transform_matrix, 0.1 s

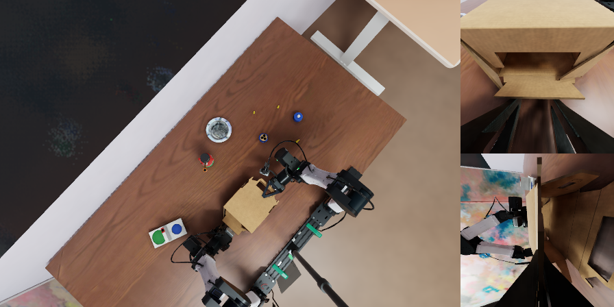R 251 -91 93, 11 95 -28, -1 -28 -96, 3. L 271 119 23, -1 -83 -56, -100 2 -1, 41. Camera 358 -5 1345, 10 -9 -99, -75 -66 -1
right matrix: 0.993 -0.013 0.115 0.251 -0.114 -0.279 0.954 -0.091 0.020 -0.960 -0.278 0.093; gripper: 0.003
left matrix: -0.023 -1.000 -0.014 0.271 -0.555 0.025 -0.831 0.119 0.831 -0.011 -0.556 0.023; gripper: 0.041

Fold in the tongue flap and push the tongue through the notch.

right gripper: 0.000
left matrix: -0.020 -1.000 -0.015 0.265 -0.523 0.023 -0.852 0.105 0.852 -0.009 -0.523 0.036; gripper: 0.040
